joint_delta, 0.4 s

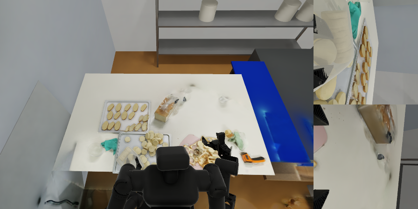R joints 25 -11 -32 -156 -3 72 43, 373 -325 199, 79 23 -57, 28 -96 -1, 108. L joints 41 20 -24 -92 4 -44 54, 227 289 29, 88 45 -12, 46 -89 4, 50. Camera -116 47 1403, 53 3 -85, 2 -100 -2

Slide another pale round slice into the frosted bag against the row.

L498512493498506500505509
